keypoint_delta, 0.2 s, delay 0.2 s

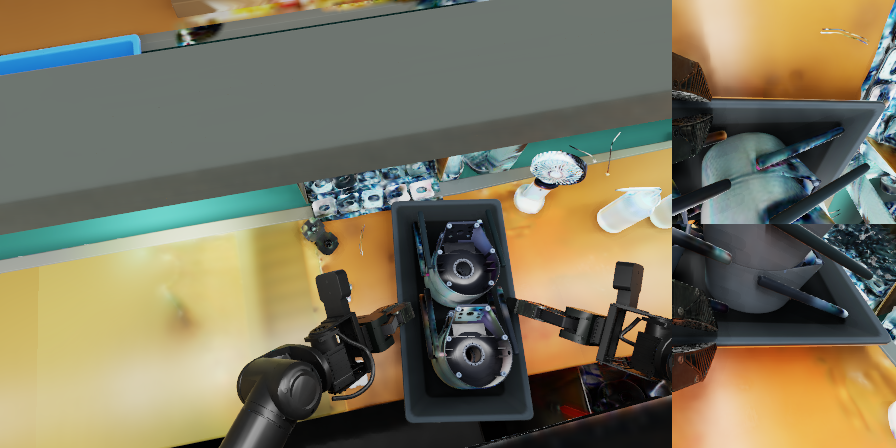R 350 925 152, -59 70 41, 77 64 1, 10. L 133 927 144, 57 70 44, 77 -64 3, 10. Camera 991, 0 95 33, 100 0 0

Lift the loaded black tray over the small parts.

R498494500506505501490493501 L503493500494504501510491501
